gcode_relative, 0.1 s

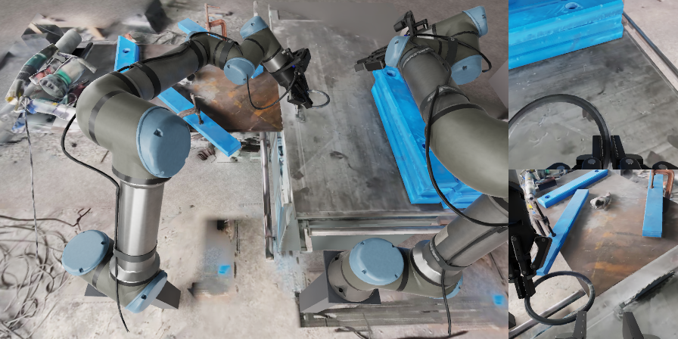R 597 -389 358, 26 72 -64, 87 -47 -17, 34. L 512 -230 261, -21 -65 -73, -95 31 0, 11. Camera -188 -46 955, 52 -1 -85, 2 -100 2

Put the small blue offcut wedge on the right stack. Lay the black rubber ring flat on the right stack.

T1 G91 G1 X2.7 Y16.2 Z-9.4 A0.6 B-0.6 C0.2 S34.2
T2 G91 G1 X0.0 Y0.0 Z0.0 A0.0 B0.0 C0.0 S0.0
